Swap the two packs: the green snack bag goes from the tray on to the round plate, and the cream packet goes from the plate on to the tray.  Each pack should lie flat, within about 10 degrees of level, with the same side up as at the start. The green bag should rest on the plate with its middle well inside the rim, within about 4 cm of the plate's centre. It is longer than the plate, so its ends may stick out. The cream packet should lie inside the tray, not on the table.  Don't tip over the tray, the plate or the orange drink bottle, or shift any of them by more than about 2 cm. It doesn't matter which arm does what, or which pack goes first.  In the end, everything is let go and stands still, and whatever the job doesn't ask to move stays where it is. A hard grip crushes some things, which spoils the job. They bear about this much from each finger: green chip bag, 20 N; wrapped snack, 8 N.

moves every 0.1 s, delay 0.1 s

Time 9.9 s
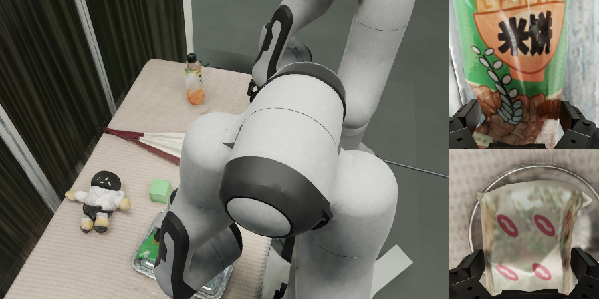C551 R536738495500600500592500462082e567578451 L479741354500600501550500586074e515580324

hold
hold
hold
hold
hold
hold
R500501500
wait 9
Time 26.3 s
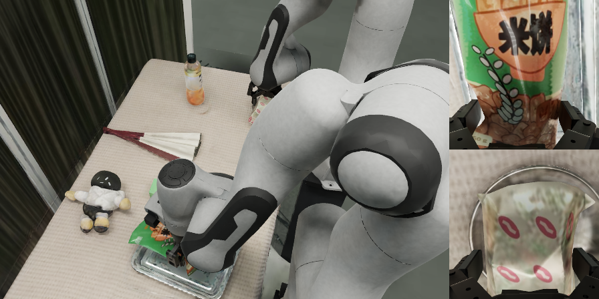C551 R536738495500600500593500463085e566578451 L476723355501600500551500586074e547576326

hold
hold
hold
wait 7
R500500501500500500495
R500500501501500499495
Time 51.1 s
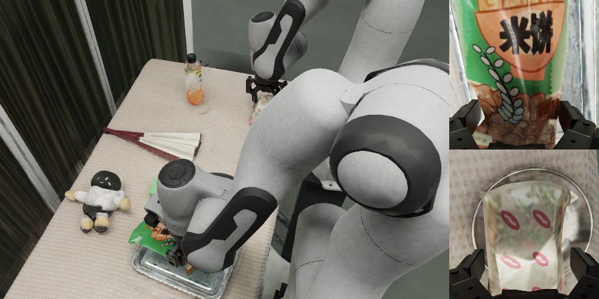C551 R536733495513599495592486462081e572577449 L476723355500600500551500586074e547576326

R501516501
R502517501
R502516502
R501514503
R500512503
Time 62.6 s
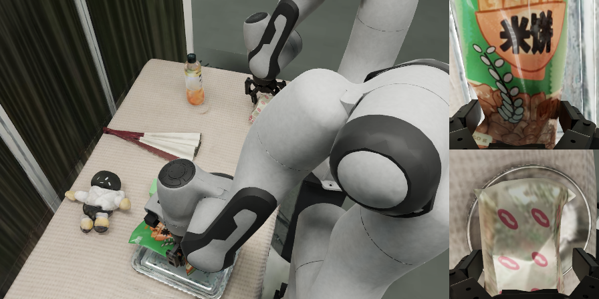C551 R537734495519598492591480463085e569578450 L476723355500600500551500586074e547576326

R494509503
R493507503
R493507503
R493506503
R493506503
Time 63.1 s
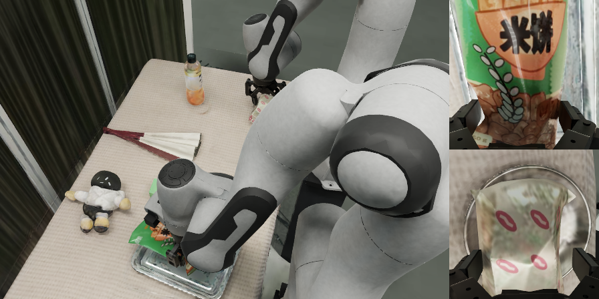C551 R537735495520598492591479463085e567578451 L476723355500600500551500586074e547576326

R494506502
R496505502
R498503502
R499501502
hold
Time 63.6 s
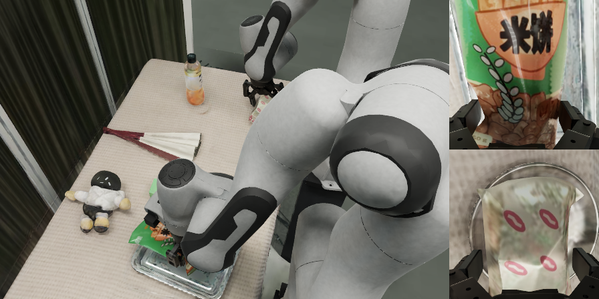C551 R536737496521597491590478463085e564579452 L476723355500600500551500586074e547576326

hold
hold
hold
hold
R501499499
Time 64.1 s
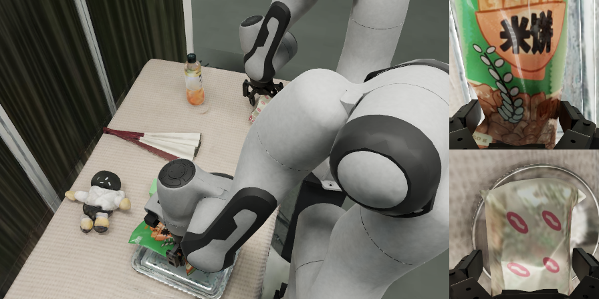C551 R535737496520598492590478463085e564579453 L476723355500600500551500586074e547576326

R501499499
R501499499
R501499499
R502499499
R503499498
R503499498
R502499499
R502498499
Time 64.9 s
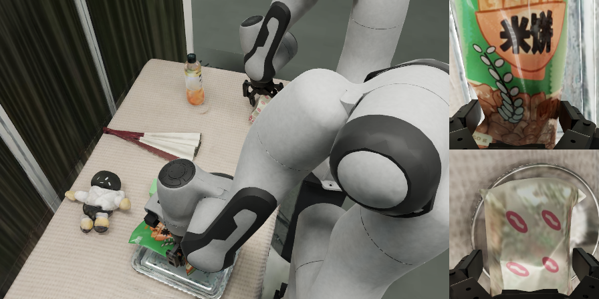C551 R535737496520598492590478463085e564579453 L476723355500600500551500586074e547576326

R502498500
R502499500
R502499500
hold
hold
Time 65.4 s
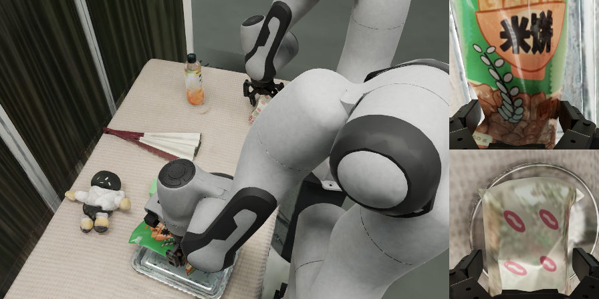C551 R536737496520598492590479463085e564579452 L476723355500600500551500586074e547576326

hold
hold
hold
R500501501
hold
hold
hold
hold
hold
R500501501
R499502501
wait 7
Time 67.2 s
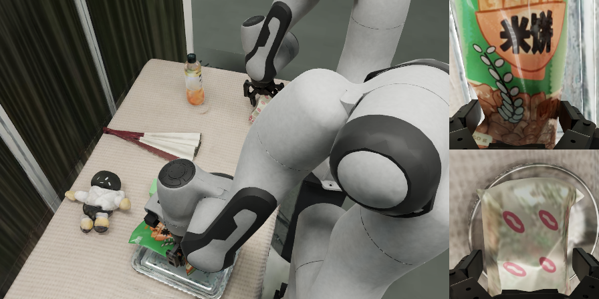C551 R536737496520598492590479463085e564579452 L476723355500600500551500586074e547576326

hold
hold
hold
hold
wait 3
R500500499500500500490
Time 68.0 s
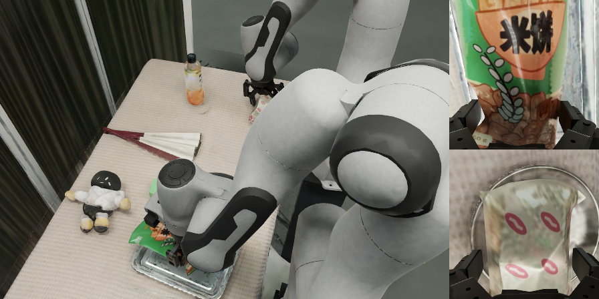C551 R536737496520598492590479463085e564579453 L476723355500600500551500586074e547576326

R500500499500500500490
R500500499500500500493
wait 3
R501498499
R501497499
R501495499
R501493499
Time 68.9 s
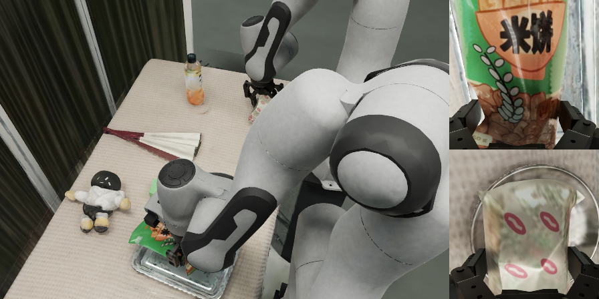C551 R536737496520598492591479464074e564579453 L476723355500600500551500586074e547576326

R501491499
R501489499
R501489499
R501490499
R502491498
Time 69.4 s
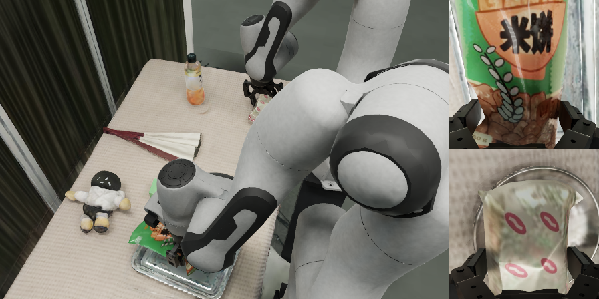C551 R535736497519598493591479464074e564579452 L476723355500600500551500586074e547576326

R503492498
R503493498
R503493497
R503494498
R502495499
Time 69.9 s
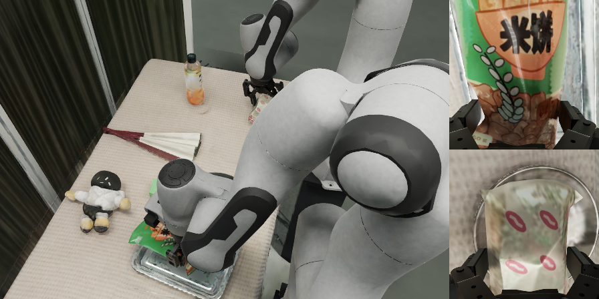C551 R535735496520598492591479464074e565579452 L476723355500600500551500586074e547576326

R502497499
R502499499
R502501499
R502502498
R501502499
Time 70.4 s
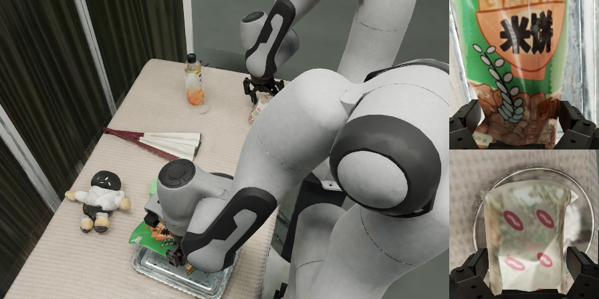C551 R536734496520598492591479463074e567578451 L476723355500600500551500586074e547576326

hold
hold
hold
R499502501500500500510
R498503501500499500510
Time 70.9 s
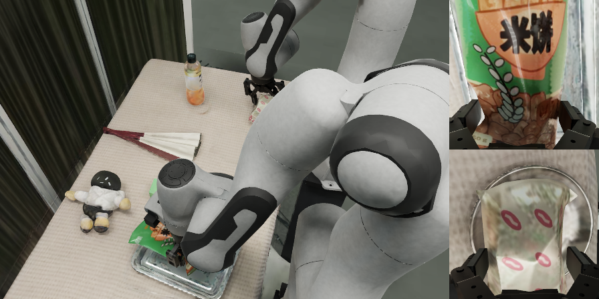C551 R536734496520598492590478463076e567578451 L476723355500600500551500586074e547576326

R498505501500499500507
R498507501
R498508501
R498509501
R497509501
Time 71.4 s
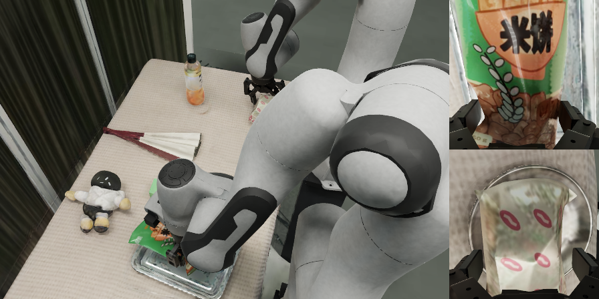C551 R536735496520598491590478463084e567578451 L476723355500600500551500586074e547576326

R497508502
R496507502
R496506502
R496506502
R496505502
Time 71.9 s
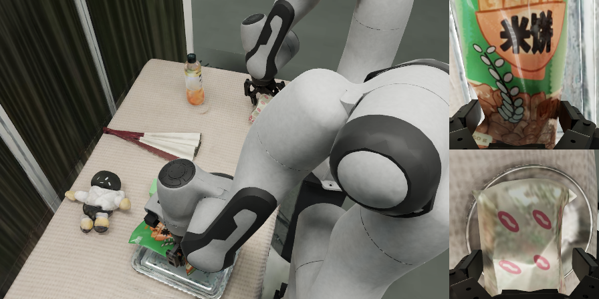C551 R537735496521597491590478463084e566579452 L476723355500600500551500586074e547576326

R496505501
R497504501
R497502500
R497501501
R497499501
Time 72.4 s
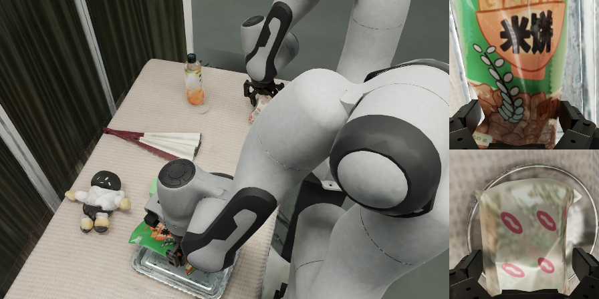C551 R536737496520598492590478463084e564579452 L476723355500600500551500586074e547576326

R498499502
hold
hold
hold
hold
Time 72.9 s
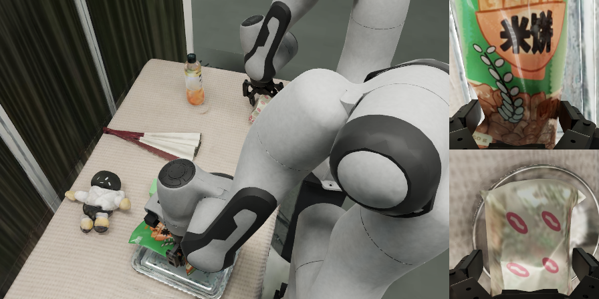C551 R535737496520598492591479464084e564579452 L476723355500600500551500586074e547576326

hold
R501500499500501499489
R501500499500501499489
R501500500500501499493
hold
hold
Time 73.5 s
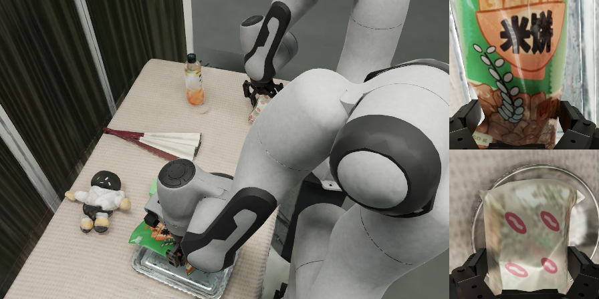C551 R535737496520598492591479464073e564579452 L476723355500600500551500586074e547576326

hold
R501499499
R501497499
R501495499
R501493500
R500491500
R500489500
R499489500
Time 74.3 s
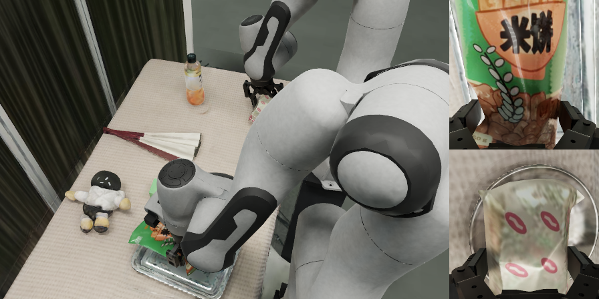C551 R536737496521597491590477463073e564579452 L476723355500600500551500586074e547576326

R500490500
R500491499
R500492499
R501493499
R501494499
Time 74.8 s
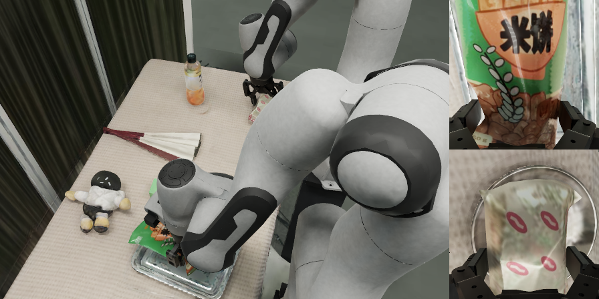C551 R535735496521597491590477463073e565579452 L476723355500600500551500586074e547576326

R501494499
R501496499
R502498498
R503500498
R503501498
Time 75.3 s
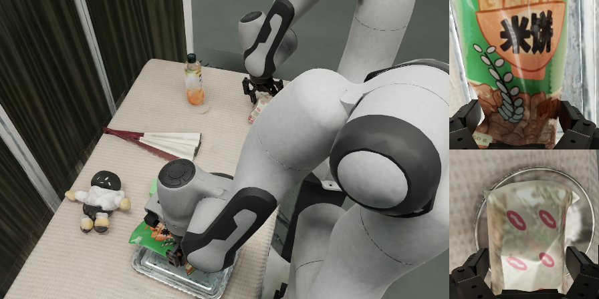C551 R535734497521598492590478463073e567578451 L476723355500600500551500586074e547576326

hold
hold
hold
hold
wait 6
R498502501500500500512
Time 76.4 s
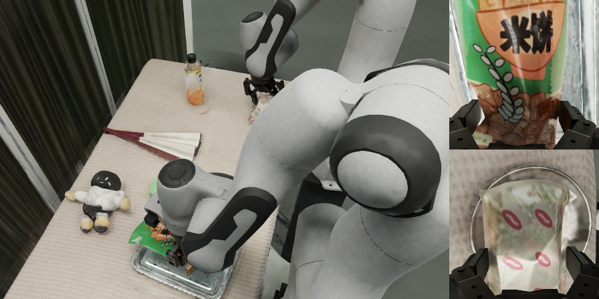C551 R536734496521597492590478463073e567578451 L476723355500600500551500586074e547576326

R498504501500501500512
R498506501500501500508
R498508501
R498509501
R499510501
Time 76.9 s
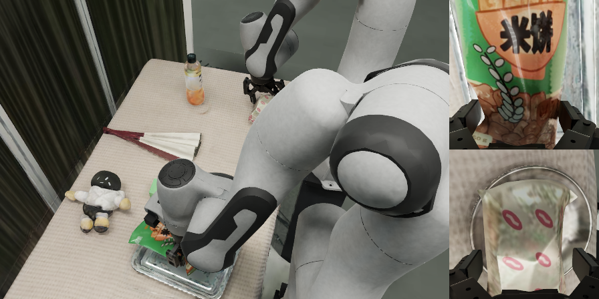C551 R536734496521597492590478463085e567578451 L476723355500600500551500586074e547576326

R499509500
R498508500
R498506500
R497505500
R497505500
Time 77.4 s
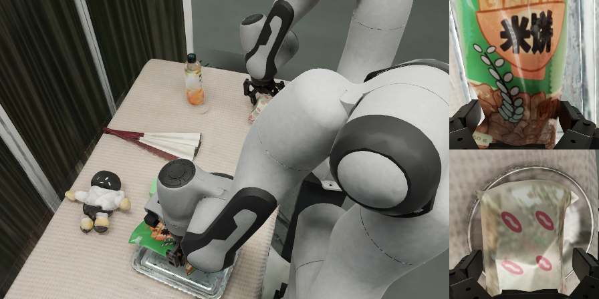C551 R536735496521597492590477463085e566579452 L476723355500600500551500586074e547576326

R497504500
R498504500
R498503501
R498502501
R498501501
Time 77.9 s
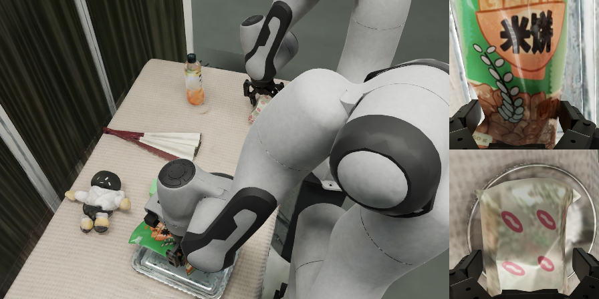C551 R536737496521597491590478462085e564579452 L476723355500600500551500586074e547576326

R498500502
R498499501
hold
hold
hold
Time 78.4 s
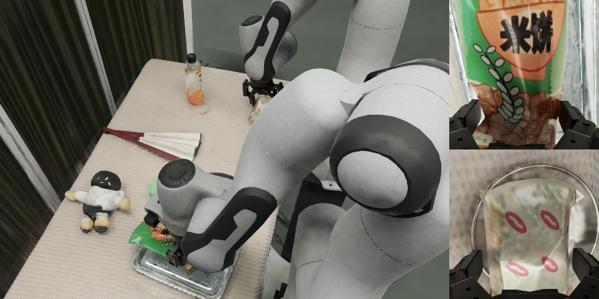C551 R535737496521598492590478462085e564579452 L476723355500600500551500586074e547576326

hold
hold
R502500500500500500487
R502501500500500500487
R502501500500500500491
hold
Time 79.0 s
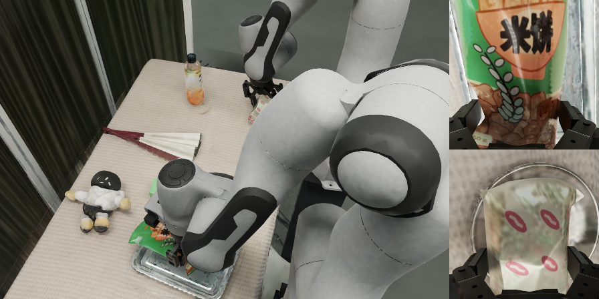C551 R535737496521598492590478462072e564579452 L476723355500600500551500586074e547576326

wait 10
R500499500
R500498500
R500497500
R499496500
R499496500
R499496500
R499496500
R499496500
R499496500
R500496500
R500496500
R500497499
R501498499
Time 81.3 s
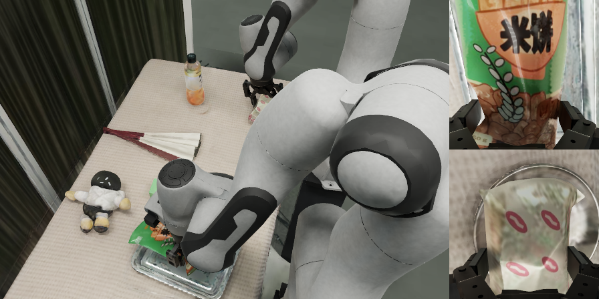C551 R535736496520598492590478462072e564579452 L476723355500600500551500586074e547576326

R502499498
R502499499
R502500499
hold
hold
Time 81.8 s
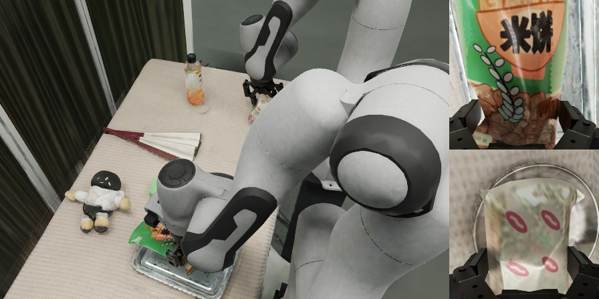C551 R535736496520598492590478462072e565579452 L476723355500600500551500586074e547576326

hold
hold
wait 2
R500494501 L496496492
R500488501500499500500 L492492483
R499478501500498500500 L485485468
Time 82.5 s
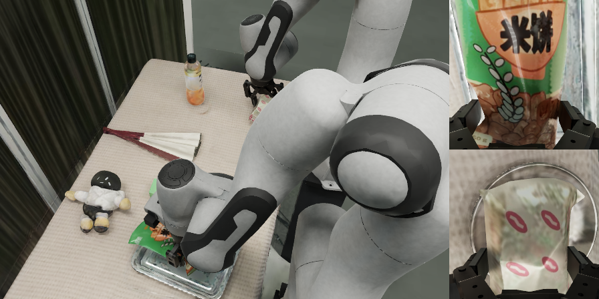C551 R536736496521597492590478463072e566579451 L476723355501600500550500586074e548576326

R498470501500497500500 L480480455
R492463499500495501500 L477477445
R487458496501494501500 L478476440
R474464490501493501500 L481479439
R463472483501491501500 L484482440498502502500
